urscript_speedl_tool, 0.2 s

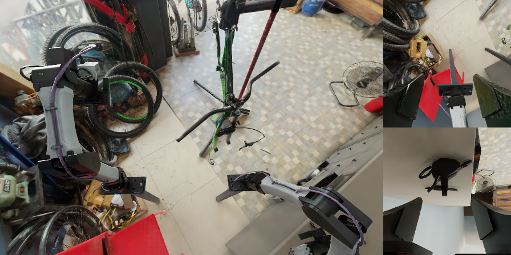R 605 904 -106, 42 90 15, -33 -1 94, 87. L -367 584 406, 1 89 46, 100 -1 0, 87. Camera 1908, 1 89 46, 100 -1 0

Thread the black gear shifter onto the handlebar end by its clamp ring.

speedl(in_tool([0.000, 0.000, 0.054, 0.02, 0.04, -0.02]), a=5) # right
rq_move(0) # right
speedl(in_tool([0.000, 0.000, 0.000, 0.00, 0.00, 0.00]), a=5) # left
rq_move(0) # left
